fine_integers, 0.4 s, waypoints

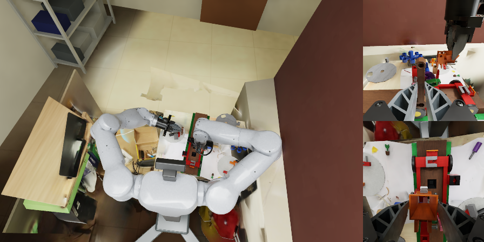R 312 -127 184, 0 -2 -100, 15 99 -2, 36. L 414 -3 184, -11 -96 -26, -99 12 0, 9. Camera -155 -47 1355, 48 3 -88, 10 -99 2
31165,-12712,18385,2303,31283,-279,3595,41447,-322,18387,13069,-14644,9917,940

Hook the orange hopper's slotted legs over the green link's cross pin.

31469,-11282,17669,1792,31458,-242,0,41429,-355,18379,13081,-14635,9918,0
